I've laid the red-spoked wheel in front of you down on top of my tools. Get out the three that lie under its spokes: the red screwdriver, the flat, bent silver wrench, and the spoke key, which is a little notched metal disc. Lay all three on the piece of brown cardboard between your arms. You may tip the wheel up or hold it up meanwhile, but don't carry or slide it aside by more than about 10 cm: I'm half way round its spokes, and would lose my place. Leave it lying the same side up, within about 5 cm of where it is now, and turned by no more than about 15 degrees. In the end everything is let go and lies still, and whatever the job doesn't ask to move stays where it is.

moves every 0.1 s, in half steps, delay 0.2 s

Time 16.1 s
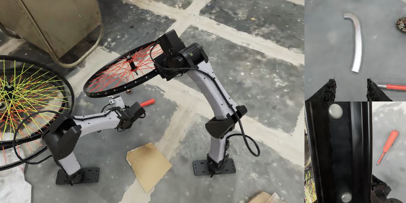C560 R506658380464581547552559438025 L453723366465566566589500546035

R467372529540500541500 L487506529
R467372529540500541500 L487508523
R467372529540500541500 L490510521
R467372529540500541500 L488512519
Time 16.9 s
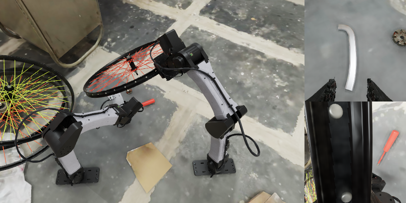C560 R506656380463580548551560439025 L451723373466564569589499545035

R471384529538500536500 L492510501497498506500
R471390529536500534500 L492510501495498506500
R471390529536500534500 L492510501495498506500
R471390529536500534500 L492508501497498506500
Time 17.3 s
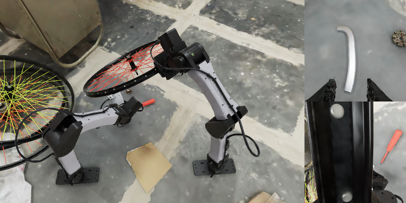C560 R505655381463579548551561439025 L451723373466564569589498545035

R471396527537500532500 L492506501
R473400527535500532500 L492506501
R473400529535500532500 L492506501
R473400529535500532500 L490506501
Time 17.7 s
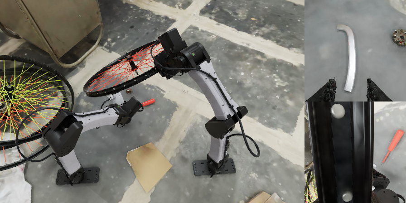C560 R505654381462578549550562440025 L451723373466565568589499545035

R471400527535500532500 L492504501
R473400527535500532500 L492500501
R473400529535500532500 L492498501
R473400529535500532500 L492498501
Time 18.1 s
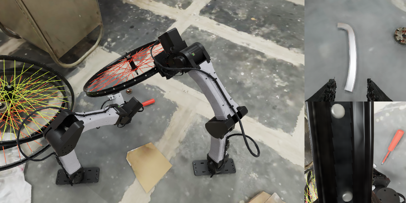C560 R505654381462578549550562440025 L451724373466565568589500545035

R471400527535500532500 L492498501
R473400527535500532500 L492498501
R473400527535500532500 L494498501
R473400529535500532500 L496498502
R473400527535500532500 L498496502
R471400527535500532500 L498496502
R471400527535500532500 L498494502
R473400527535500532500 L498494502
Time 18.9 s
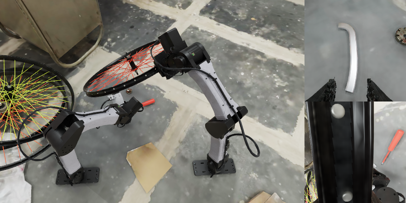C560 R505654381462578549550562440025 L451725373465565568589500545035

R473400529535500532500 L498494502
R473400529535500532500 L498494502
R473400527535500532500 L490510517
R473400527535500532500 L485524530
R473400527535500532500 L479542546502502502500
R473400527535500532500 L482552556
R473400527535500532500 L488554555502506496500
R473400527535500532500 L491556549503508494500
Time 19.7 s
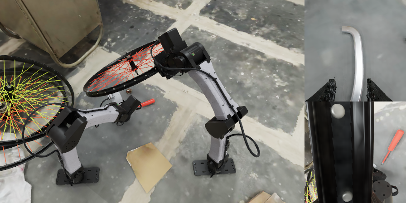C560 R505654381462578549550562440025 L447729377462565566588503547035

R473404527533500530500 L498550540501510494500
R477414524529500525506 L502544534501510494500
R484430518524500521500 L507534527501510492500
R486450515518500516500 L508528521501508492500
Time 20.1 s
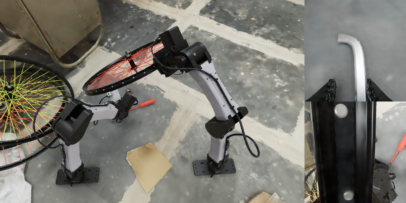C560 R503648383457572554545569444026 L442737386461564566588504548035

R491468511515500512500 L507528509499508494500
R491468511513500509500 L508528501496508496500
R491470511513500509500 L509528495494508497500
R491470513513500509500 L507528493492508497500
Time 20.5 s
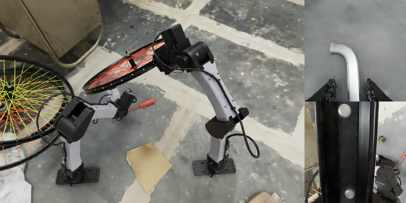C560 R503646383455570556543572446026 L442737389463562569588501547035

R491470511513500509500 L507528491492506497465
R491470513513500509500 L507528491492506497465
R491470513513500509500 L505528489492506497487
R493470513513500509500 L507528491492506495488
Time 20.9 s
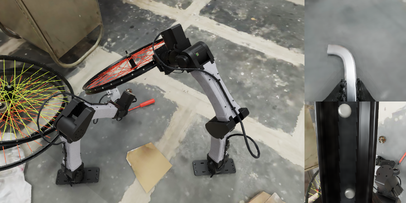C560 R503646383455570556543572446026 L443737389463562569588501547014

R493470513513500509500 L505528489492506497488
R491470511513500509500 L507528489492506495490
R491470511513500509500 L515512471492506495490
R491470511513500509500 L525494452492506497490
R491470513513500509500 L536468426492506497490
R491470513513500509500 L545442404492506495490
R491470513513500509500 L548422389496506496490
R491470513513500509500 L544412388501502494490
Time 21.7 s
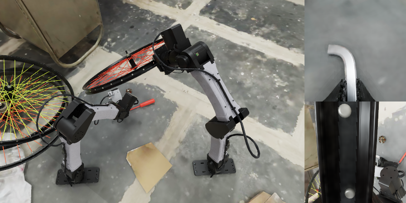C560 R503646383455570556543572446026 L446736384464564568590503544013

R491470513513500509500 L538432393500504496490
R493470511513500509500 L531452401502504500490
R493472511511500509500 L528462413502506500490
R495482506509500507500 L529468417504508498490
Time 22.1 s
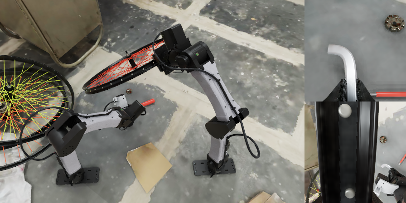C560 R503645383454568557543573447026 L456726369470566569592502538013

R498492504 L531470419506512497490
R496494504 L533472419506514497490
R495494506 L531476417506514499490
R495498506 L529480417506514499490
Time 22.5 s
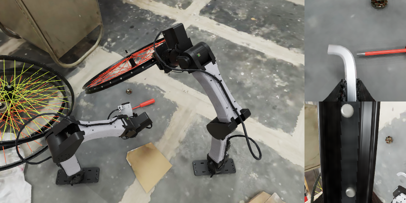C560 R502643384453565559541576449026 L464724356476566571595502530013

R495498508 L527482418504514498490
R495498508 L529480421506514499490
R495498506 L529478423506516499490
R495498506 L533476423506516499490
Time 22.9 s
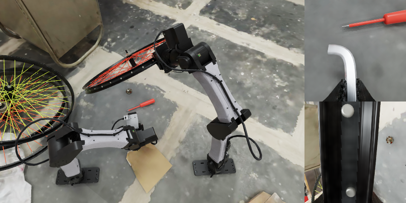C560 R502642384453565560540576449026 L473724343484566573598502520013

R495498506 L536476426504516496490
R495498506 L540476428504516496490
R497498508 L542480428506516499490
R497498506 L540486426506516501490
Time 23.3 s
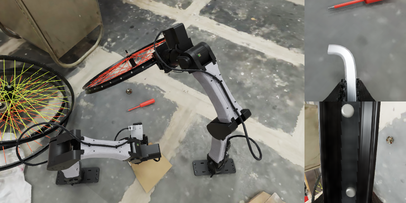C560 R502642384453565560540576449026 L480722330493566575600501508013

R495498506 L538490426506516503490
R495498506 L536490428504516502490
R495498506 L536488428506516503490
R495498508 L536490428506516503490
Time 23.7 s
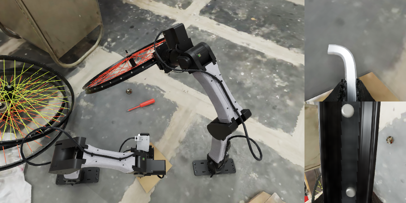C560 R502642384453565560540576449026 L488721317503566575600499497013

R495498506 L536490426506518505490
R495498506 L534504429506516505490
R495498506 L533516433506516505490
R497498508 L529526439506514505490
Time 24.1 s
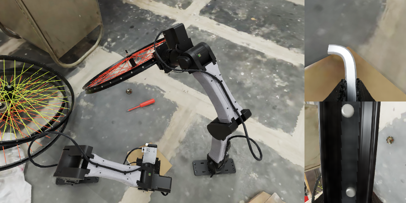C560 R502642384453565560540576449026 L497721305511566574599499486013

R497498508 L514516461506510503490
R495498506 L506522481504506500490
R495498506 L503526494
R495498506 L503538494
